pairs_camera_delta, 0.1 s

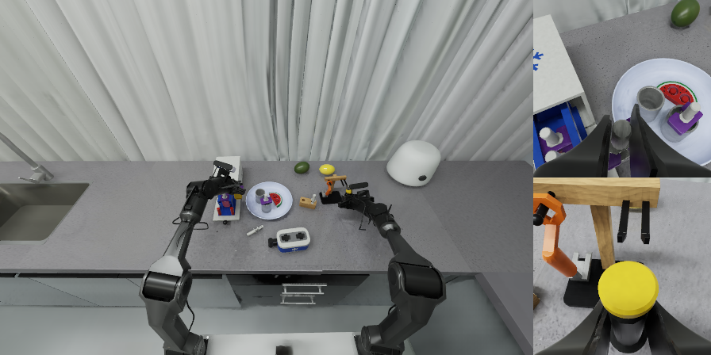R 349 88 908, -14 -18 97, 98 -15 11, 22. L -121 25 822, 32 -6 95, 90 34 -28, 13. Camera 822, -2 -68 -73

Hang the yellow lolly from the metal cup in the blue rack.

R: position x=+0 y=+0 z=+0 grip=-22 | L: position x=-26 y=+19 z=-4 rotation rx=+0.3 ry=+2.7 rz=+0.2 grip=-13
